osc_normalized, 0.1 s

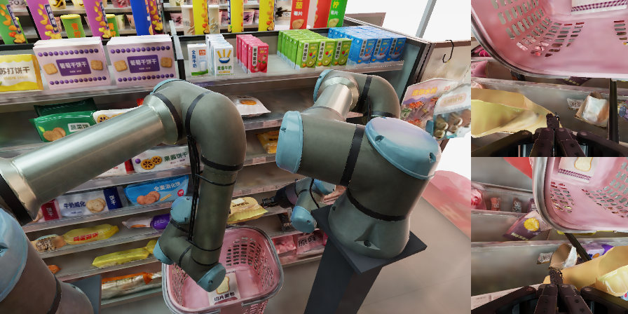R 414 -282 -440, 56 37 -74, -15 93 35, 0. L 430 -108 -441, 48 -47 -74, 33 88 -34, 0. Camera -254 84 343, 76 -28 -59, -35 -94 0

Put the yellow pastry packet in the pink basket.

[-0.077, 0.108, -0.003, 0.014, 0.131, 0.000, 1.00, -0.078, 0.107, -0.003, 0.008, 0.128, 0.003, 1.00]
